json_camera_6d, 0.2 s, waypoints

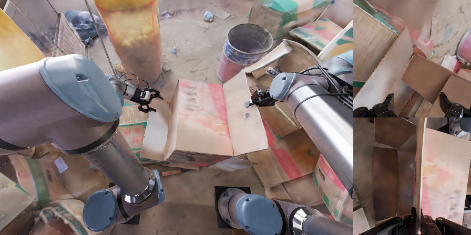R 314 -57 630, -59 31 75, -81 -29 -51, 4. L -102 -75 842, 74 28 61, 54 -79 -29, 80. Camera 945, -1 -42 -91
{"right": {"position": [0.314, -0.057, 0.630], "rotation": [-0.059, 0.904, -0.422, -0.806, -0.293, -0.514], "gripper": 0.004}, "left": {"position": [-0.102, -0.075, 0.842], "rotation": [-0.403, -0.541, 0.738, 0.538, -0.792, -0.288], "gripper": 0.080}}

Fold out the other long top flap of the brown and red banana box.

{"right": {"position": [0.314, -0.057, 0.630], "rotation": [-0.059, 0.905, -0.422, -0.806, -0.293, -0.514], "gripper": 0.000}, "left": {"position": [-0.094, -0.063, 0.829], "rotation": [-0.303, -0.611, 0.731, 0.460, -0.766, -0.449], "gripper": 0.080}}
